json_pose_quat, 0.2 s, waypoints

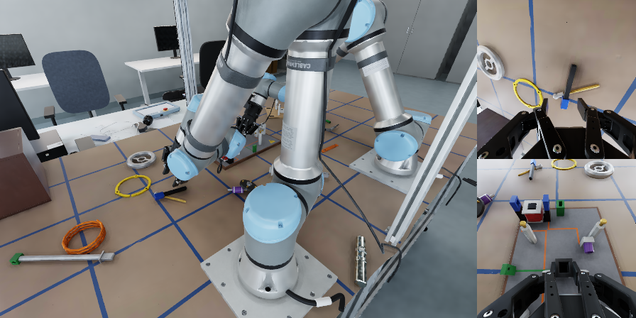R 565 -3 49, -1 57 -82, 100 2 0, 31. L 428 422 83, 35 31 -88, -91 -9 -39, 58. Camera -235 641 579, 66 -52 -54, -63 -78 -1
{"right": {"position": [0.565, -0.003, 0.049], "rotation": [0.214, -0.667, -0.682, -0.210], "gripper": 0.031}, "left": {"position": [0.428, 0.422, 0.083], "rotation": [0.240, -0.738, 0.630, -0.033], "gripper": 0.058}}

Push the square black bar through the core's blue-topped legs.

{"right": {"rotation": [0.214, -0.667, -0.682, -0.211], "gripper": 0.000}, "left": {"position": [0.413, 0.450, 0.083], "rotation": [0.277, -0.686, 0.672, -0.005]}}
